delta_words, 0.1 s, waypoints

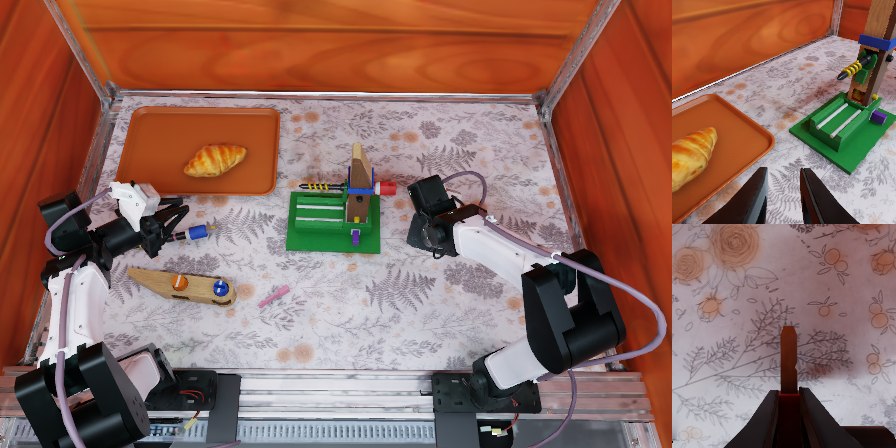R 227 900 459, 10 91 41, 96 2 -29, 13. L -263 746 434, 72 25 65, 67 0 -74, 16. Camera 957, 2 88 48, 100 -3 0

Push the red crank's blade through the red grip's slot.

R left 8 up 1 away 3 tipaway 1 cw 4 tipright 1 close 13 L right 0 tipaway 0 close 1
